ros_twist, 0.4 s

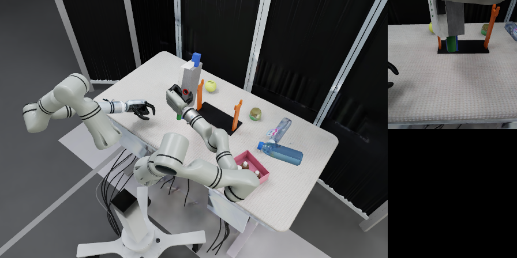R 364 33 295, 89 26 -38, -27 96 4, 54, tips -19 89 119, -33 134 136, -29 87 77, -41 86 60, -60 81 54. L 285 186 92, 11 -99 -11, 98 13 -17, 37, tips 18 92 115, 42 122 140, 36 84 80, 49 85 63, 64 81 53. Camera -328 -574 1150, 50 40 -77, 63 -78 0

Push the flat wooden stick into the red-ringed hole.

right_twist: {linear: {x: 0.055, y: -0.026, z: 0.041}, angular: {x: -0.64, y: -0.20, z: 0.04}}
right_gripper: {position: 0.005}
right_thumb: {thumb_x: 0.000, thumb_y: 0.000, thumb_z: 0.000}
right_index: {index_x: 0.000, index_y: 0.000, index_z: 0.000}
right_middle: {middle_x: 0.000, middle_y: 0.000, middle_z: 0.000}
right_ring: {ring_x: 0.000, ring_y: 0.000, ring_z: 0.000}
right_little: {little_x: 0.000, little_y: 0.000, little_z: 0.000}
left_twist: {linear: {x: -0.021, y: 0.088, z: -0.035}, angular: {x: 0.54, y: -0.15, z: -0.28}}
left_gripper: {position: 0.044}
left_thumb: {thumb_x: 0.000, thumb_y: 0.000, thumb_z: 0.000}
left_index: {index_x: 0.000, index_y: 0.000, index_z: 0.000}
left_middle: {middle_x: 0.000, middle_y: 0.000, middle_z: 0.000}
left_ring: {ring_x: 0.000, ring_y: 0.000, ring_z: 0.000}
left_little: {little_x: 0.000, little_y: 0.000, little_z: 0.000}
